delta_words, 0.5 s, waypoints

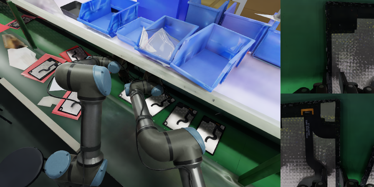R 15 966 766, -19 97 14, 78 23 -58, 22. L -99 967 846, 18 97 -14, 79 -23 -57, 21. Camera 975, 0 78 62, 100 0 0

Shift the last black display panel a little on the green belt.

R up 13 open 14 L right 2 up 13 near 2 tipaway 0 open 16
